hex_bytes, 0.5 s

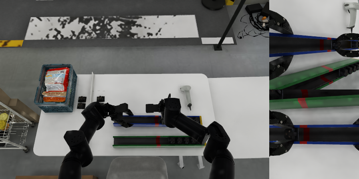R 167 1294 426, -1 100 0, 1 0 100, 32. L -36 1316 430, 62 79 -1, -1 0 -100, 62. Camera 1362, -1 90 45, 100 1 0

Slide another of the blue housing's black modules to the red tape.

9968048088007FA809FFF7FF7FC7FC800800800C3E
